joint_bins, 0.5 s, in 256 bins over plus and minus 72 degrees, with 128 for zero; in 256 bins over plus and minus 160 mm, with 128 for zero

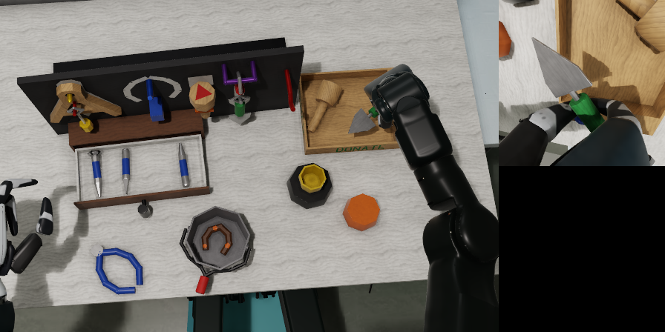R joints -75 -28 49 52 -42 -6 63, 592 -245 82, -17 -11 -98, 98 8 -17, 0, tips -9 87 194, 0 107 195, -12 80 139, -35 88 135, -57 99 133. L joints -24 81 -48 -23 -7 7 51, 441 336 243, 62 -71 -35, 74 36 58, 25, tips -16 84 185, -7 162 173, 5 111 123, 28 117 119, 51 127 115. Camera 150 28 1231, 30 -2 -95, -6 -100 0

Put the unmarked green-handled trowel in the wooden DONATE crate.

127 131 133 136 138 131 128 0 128 128 128 128 128 128 128 128 128 128 128 128 128 128 128 128 128 128 128 128 128 128 77 128 128 128 128 128 128 128 128 128 128 128 128 128 128 128
